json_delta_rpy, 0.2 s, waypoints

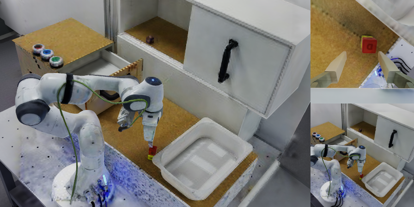R 208 -190 96, -2 -7 -100, -82 -57 5, 66. Camera -625 -895 1266, 58 49 -65, 68 -73 6

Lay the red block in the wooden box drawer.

{"arm": {"position": {"x": -10.1, "y": -11.0, "z": -16.6}, "rotation": {"roll": 0.6, "pitch": 0.6, "yaw": -3.7}}}
